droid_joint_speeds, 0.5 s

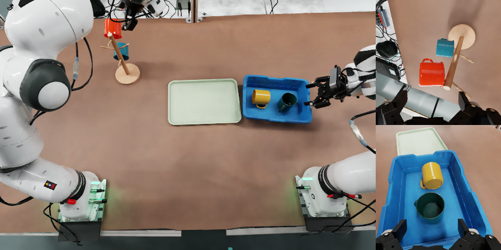R joints 16 -8 -32 -159 58 135 -137, 381 -495 118, 18 64 -75, 96 -28 -1, 89. L joints -23 28 -17 -74 45 83 35, 623 306 361, 16 61 -77, -95 -13 -30, 89. Camera -116 36 1043, 37 1 -93, -2 -100 -2

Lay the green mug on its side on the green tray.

[0.00, 0.02, -0.01, 0.01, 0.00, -0.02, -0.03, 0.00, 0.02, 0.00, 0.01, -0.06, 0.01, 0.05, 0.01, 0.00]
